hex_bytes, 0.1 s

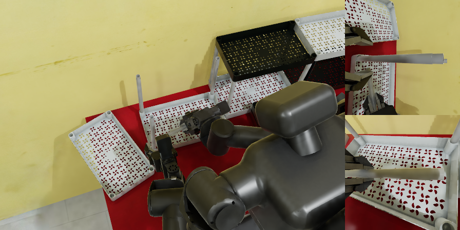R 52 1314 735, -33 89 31, 44 43 -79, 17. L -56 1236 619, -32 47 82, 93 1 36, 55. Camera 1375, 0 86 51, 100 0 0

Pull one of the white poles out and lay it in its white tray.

7E58318717B17A08B7FFF8287FB84D8278257E37B4
